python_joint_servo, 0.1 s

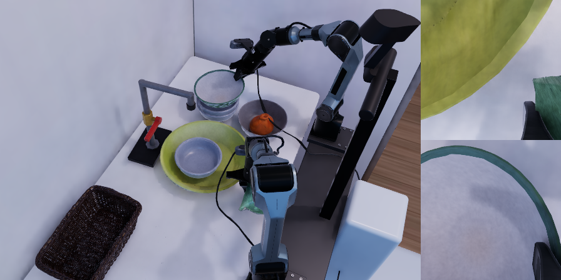R joints -11 85 -52 21 36 11, 351 -323 148, 46 11 -88, -50 -79 -36, 6. L joints -62 98 -52 2 49 3, 140 57 65, 0 0 -100, -91 -41 0, 30. Camera -46 754 1186, 27 -57 -78, -90 -43 0
right.servo_j([-0.187, 1.491, -0.909, 0.367, 0.620, 0.195])
right.gripper.move(0.006)
left.servo_j([-1.087, 1.705, -0.911, 0.039, 0.863, 0.058])
left.gripper.move(0.030)

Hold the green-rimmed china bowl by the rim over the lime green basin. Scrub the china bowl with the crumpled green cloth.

right.servo_j([-0.194, 1.451, -0.941, 0.383, 0.617, 0.208])
right.gripper.move(0.000)
left.servo_j([-1.093, 1.651, -0.939, 0.028, 0.932, 0.054])
left.gripper.move(0.000)
